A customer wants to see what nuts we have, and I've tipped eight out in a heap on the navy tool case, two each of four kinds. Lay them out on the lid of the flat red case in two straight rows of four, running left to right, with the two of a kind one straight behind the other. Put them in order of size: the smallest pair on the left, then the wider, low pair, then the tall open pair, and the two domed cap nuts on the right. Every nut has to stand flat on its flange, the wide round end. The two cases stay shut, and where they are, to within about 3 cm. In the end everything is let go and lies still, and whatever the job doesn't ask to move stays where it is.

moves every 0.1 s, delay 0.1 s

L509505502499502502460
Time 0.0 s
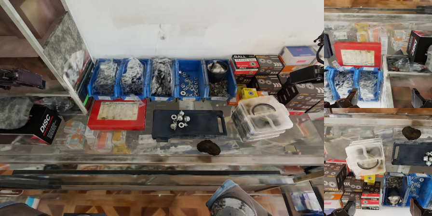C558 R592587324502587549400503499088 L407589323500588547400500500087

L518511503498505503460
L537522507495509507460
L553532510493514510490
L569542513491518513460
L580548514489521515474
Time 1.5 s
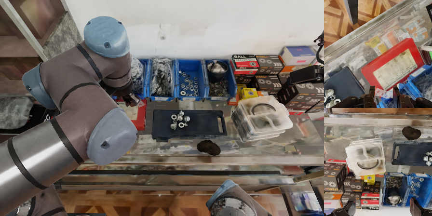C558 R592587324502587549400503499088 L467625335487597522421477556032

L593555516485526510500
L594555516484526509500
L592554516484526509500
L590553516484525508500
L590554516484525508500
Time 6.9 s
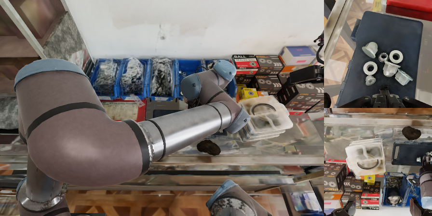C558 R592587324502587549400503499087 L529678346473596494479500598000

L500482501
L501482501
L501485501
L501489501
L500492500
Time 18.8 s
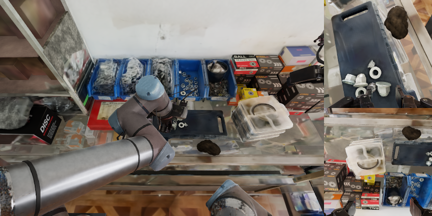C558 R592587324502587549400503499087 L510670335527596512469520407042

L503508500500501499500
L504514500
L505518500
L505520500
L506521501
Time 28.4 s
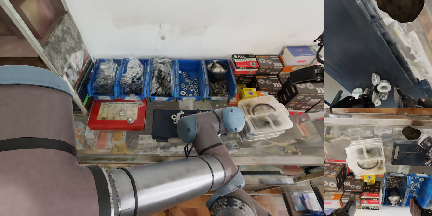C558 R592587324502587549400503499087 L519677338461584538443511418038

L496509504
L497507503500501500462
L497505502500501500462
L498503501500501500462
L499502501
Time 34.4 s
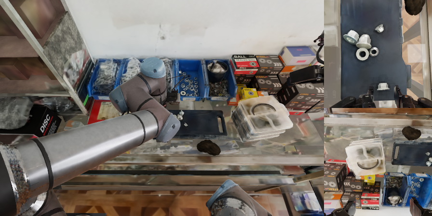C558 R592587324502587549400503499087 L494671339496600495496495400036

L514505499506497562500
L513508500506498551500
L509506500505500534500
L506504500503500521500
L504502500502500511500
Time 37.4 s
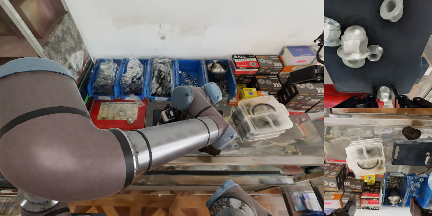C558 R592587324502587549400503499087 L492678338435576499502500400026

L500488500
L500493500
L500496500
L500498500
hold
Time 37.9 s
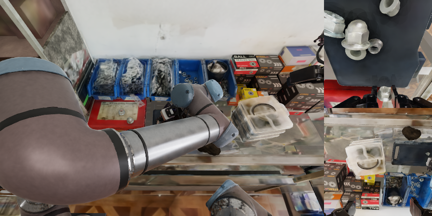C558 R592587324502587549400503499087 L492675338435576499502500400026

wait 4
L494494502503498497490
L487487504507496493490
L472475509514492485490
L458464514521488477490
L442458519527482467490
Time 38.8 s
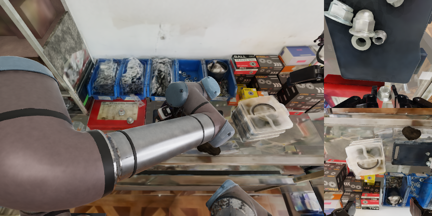C558 R592587324502587549400503499087 L489672339440580501505505400026

L430456523532478459490
L422463525533474453490
L418470526533472449490
L414484526531470445490
L412495527529470442490
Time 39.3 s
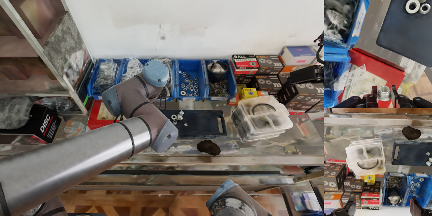C558 R592587324502587549400503499087 L469661347476595519536527411026

L412510526525471441490
L413521525522472440490
L425530521518477448490
L435537517514481455490
L452540510510487468490
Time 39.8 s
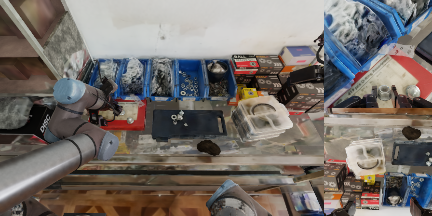C558 R592587324502587549400503499087 L445664355523587543573514433026

L468541505506492479490
L481537501503495488490
L490533499501498494490
L495525499500499497490
L497519498
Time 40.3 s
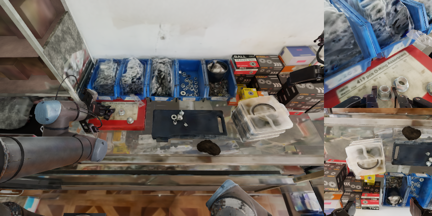C558 R592587324502587549400503499087 L435675357537577551581501441026

L499512499500500499514
L499508499500500500507
L499505499500500500507
L499504499500500500507
L499503499
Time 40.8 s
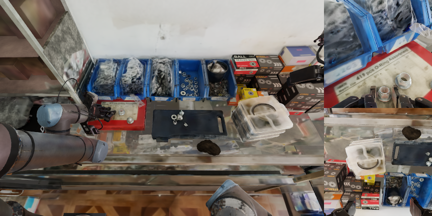C558 R592587324502587549400503499087 L435679357538577552581500441032

L499503499
L500502499
L500502499
hold
hold
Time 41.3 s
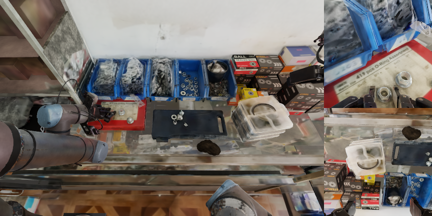C558 R592587324502587549400503499087 L435679357538577552581500441032

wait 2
L500495499
L499490498
L501480495
L503470493
L523466489500502500506
L541464485500504500506
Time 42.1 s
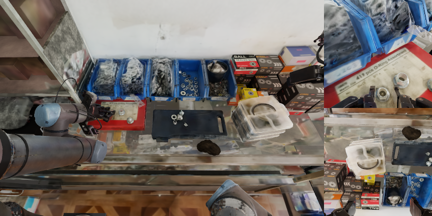C558 R592587324502587549400503499087 L435676356538577551581500441032

L563468482500506500506
L579471480500507500506
L590477478500508500490
L596482477500509500489
L597488477500509499490
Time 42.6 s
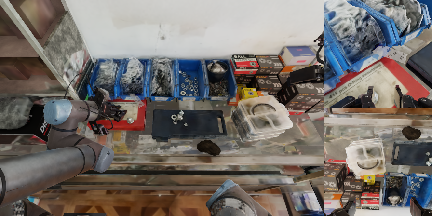C558 R592587324502587549400503499087 L454667351541577549577500436038

L596492478501509499490
L596497478501509499500
L598500479501509499500
L600506478501509499500
L601510478501509499500
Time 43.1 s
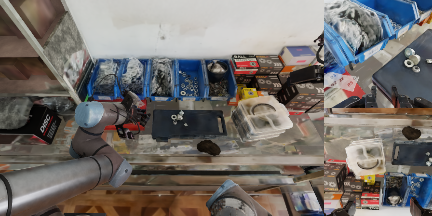C558 R592587324502587549400503499087 L483665345546577545570500429028

L601515477501509499500
L600520477501508499500
L586519481501507499500
L571518484501506499500
L548512489501504499500
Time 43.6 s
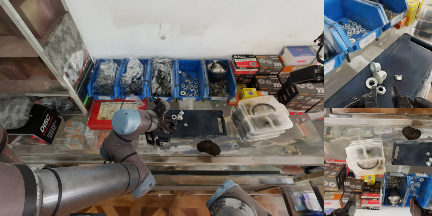C558 R592587324502587549400503499087 L512670338550576541564500423028

L530508494
L517504497
L509501499
L505500500
L503499500
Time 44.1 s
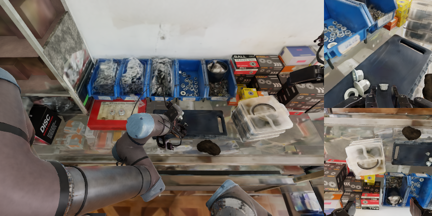C558 R592587324502587549400503499087 L521673336552576540561500421028

L501499501
L501499501
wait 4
L501503502
L504507504
L507511506
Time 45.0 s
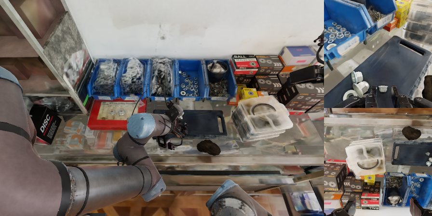C558 R592587324502587549400503499087 L522673337552575540561500421028

L510513507
L510514507
L510515507
L509514507
L509513506
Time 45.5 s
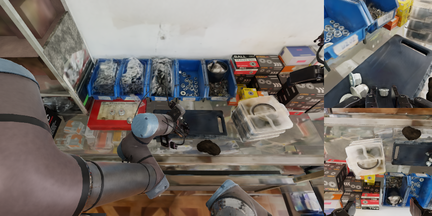C558 R592587324502587549400503499087 L525676339552575540561500421028

L508511505
L506508504
L504506503500500500472
L503504502500500500472
L502502501500500500472
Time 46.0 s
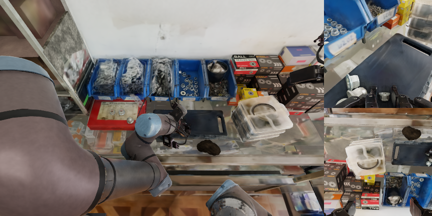C558 R592587324502587549400503499087 L527679340552575540561500421028

hold
L501497500500501500481
L500493500500501500481
L500483500500501500481
L500473500
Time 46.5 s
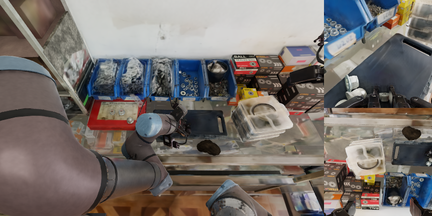C558 R592587324502587549400503499087 L527679340552575540561500421019

L500472500
L500473500
L500481499
L500487499
L500493499
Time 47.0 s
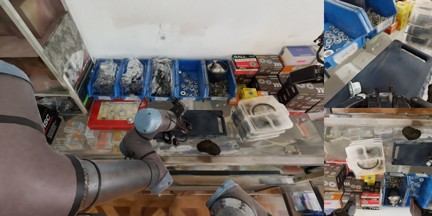C558 R592587324502587549400503499087 L527672340552575540561500421019

L500496500
L501498500
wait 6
L490497501502502504490
L481495502503504509490
L457490506507509519490
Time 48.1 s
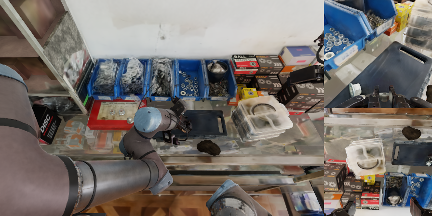C558 R592587324502587549400503499087 L527671340552576540560501420019

L436486508511514528490
L417484511513519537490
L404484512514523542490
L399486512512525545490
L397488512511526546490
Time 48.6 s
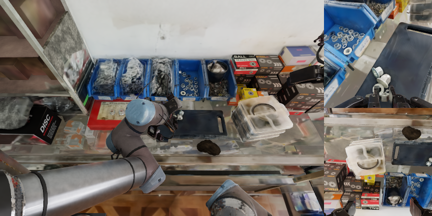C558 R592587324502587549400503499087 L508666343534584542544526414019

L394492512508527547490
L392494513506528548490
L390498513504528549490
L389501513502529550490
L389505513499529551490
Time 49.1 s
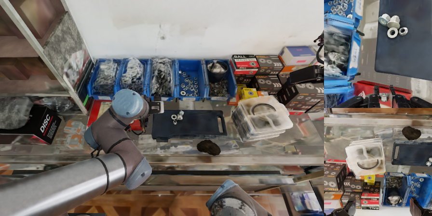C558 R592587324502587549400503499087 L477664347503589545500545411019

L389509513497529551490
L390513513494528551490
L390516513492527551490
L398519512490524547490
L406522512489522543490
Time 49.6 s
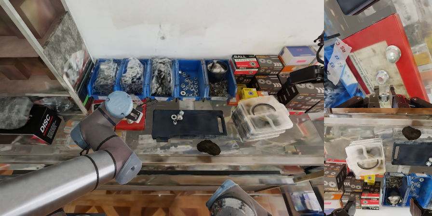C558 R592587324502587549400503499087 L444667351470584546453529417019

L427526512491516534490
L445529513493512525490
L465529512495507516490
L479528511497504509490
L488522507498502505490
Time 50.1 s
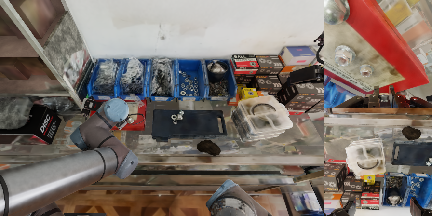C558 R592587324502587549400503499087 L423674355451574546434503425019

L494517504
L496511502499500501514
L498508501500500501507
L498505500500500501507
L498503500500500500507
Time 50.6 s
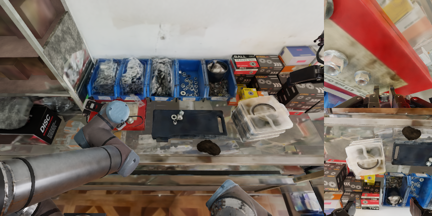C558 R592587324502587549400503499087 L422678357450574545433500426022

L498502499
L498502499
L499502499
hold
hold
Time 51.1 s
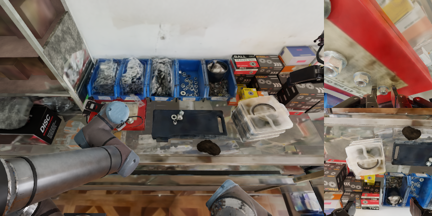C558 R592587324502587549400503499087 L421679357450574546433500426026

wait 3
L501495499
L502490498
L508479496499501500500
L514470495499503499500
L534465493495511495500
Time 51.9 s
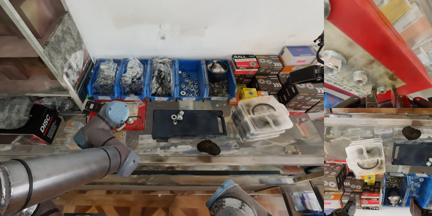C558 R592587324502587549400503499087 L422677356450574545433500426026

L552463491491518492500
L572466489486527489500
L586470488483533487500
L595475486479537487500
L600479486478540487500
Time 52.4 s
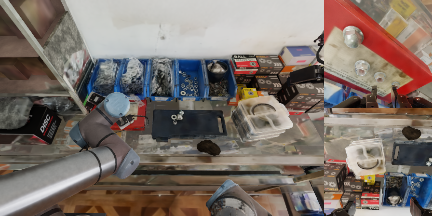C558 R592587324502587549400503499087 L438668353465582545419499441026

L600484485477540489500
L599488485476539490500
L599494485475540493500
L600499485474540495500
L601504485473541497500
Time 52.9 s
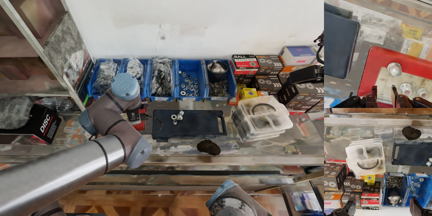C558 R592587324502587549400503499087 L467664349492595531402499478026

L602508484473541499500
L601513484473541502500
L600517484474540504500
L585518486478534504500
L570517488482528504500
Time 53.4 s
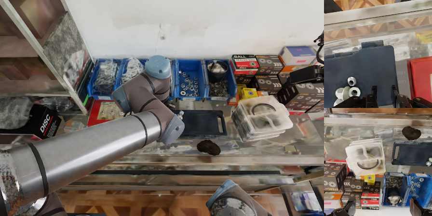C558 R592587324502587549400503499087 L498667345499600505402498521026

L548512492488519503500
L530508495492512502500
L516504497496507501500
L508501499498503500500
L504500500
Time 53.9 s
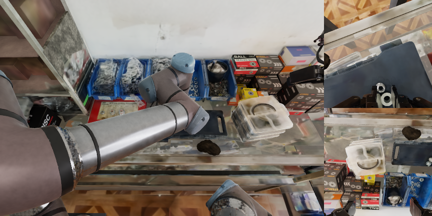C558 R592587324502587549400503499087 L512671343496600492408500540026

L502499500
hold
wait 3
L500504500
L500508499
L500509499
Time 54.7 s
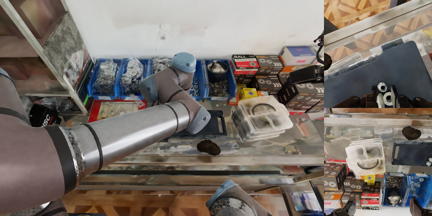C558 R592587324502587549400503499087 L513671343497600492409500541026

L499513498
L499514498
L499515499
L499516499
L499517499
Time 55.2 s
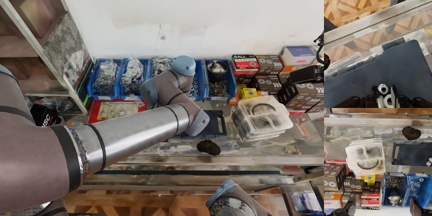C558 R592587324502587549400503499087 L513674342497600492409500541026

L499515498
L499515498
L499515498
L499513499
L498511499
